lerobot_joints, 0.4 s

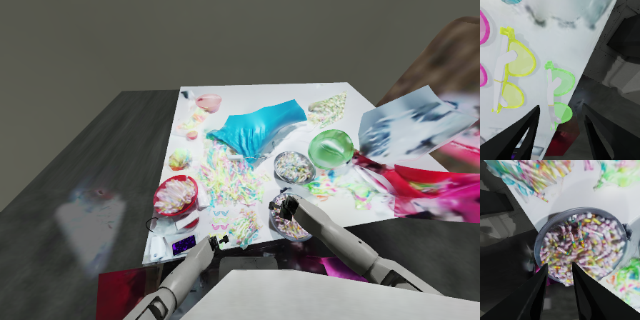R joints -4 -36 41 90 37 -49 60, 394 -209 262, 0 0 -100, 95 -31 1, 35. L joints -8 23 -37 -59 -26 30 29, 235 241 34, 0 -1 -100, -90 -44 1, 62. Torso joints -65. Base. Camera 159 59 1157, 60 1 -80, 0 -100 -1
{"right_j1.pos": -3.8, "right_j2.pos": -35.6, "right_j3.pos": 40.9, "right_j4.pos": 90.2, "right_j5.pos": 37.2, "right_j6.pos": -48.8, "right_j7.pos": 60.4, "right_grip.pos": 39, "left_j1.pos": -7.6, "left_j2.pos": 23.4, "left_j3.pos": -36.9, "left_j4.pos": -59.3, "left_j5.pos": -26.0, "left_j6.pos": 30.3, "left_j7.pos": 28.6, "left_grip.pos": 69, "t1.pos": -65.0, "forward.pos": 0.0, "left.pos": 0.0, "turn_left.pos": 0.0}

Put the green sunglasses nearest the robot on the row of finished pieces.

{"right_j1.pos": -3.8, "right_j2.pos": -35.6, "right_j3.pos": 40.9, "right_j4.pos": 90.2, "right_j5.pos": 37.2, "right_j6.pos": -48.8, "right_j7.pos": 60.4, "right_grip.pos": 41, "left_j1.pos": -6.5, "left_j2.pos": 22.2, "left_j3.pos": -37.0, "left_j4.pos": -55.9, "left_j5.pos": -26.0, "left_j6.pos": 28.6, "left_j7.pos": 27.7, "left_grip.pos": 71, "t1.pos": -65.0, "forward.pos": 0.0, "left.pos": 0.0, "turn_left.pos": 0.0}
